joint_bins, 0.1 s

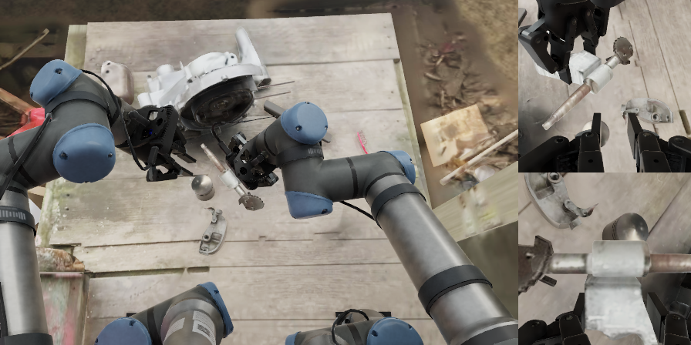R joints 99 -94 126 -131 -66 -124, 394 44 152, 7 41 -91, 70 62 34, 54. L joints -66 -73 -115 -100 65 126, 360 153 256, -9 -50 -86, -99 16 1, 25. Camera 72 1 979, 35 0 -94, 0 -100 0

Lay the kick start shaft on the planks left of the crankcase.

127 126 130 126 135 102 41 128 128 128 128 128 128 74
